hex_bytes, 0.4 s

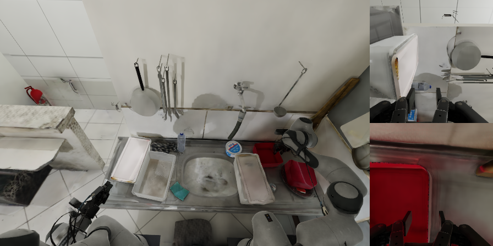R 703 1096 662, -7 100 -4, 100 7 6, 51. L -414 965 370, 42 -1 91, 0 -100 -1, 40. Camera 1162, 1 76 65, 100 -1 0

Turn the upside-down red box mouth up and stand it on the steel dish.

8017F87FE7FB7F28116F48008008008008008008C7
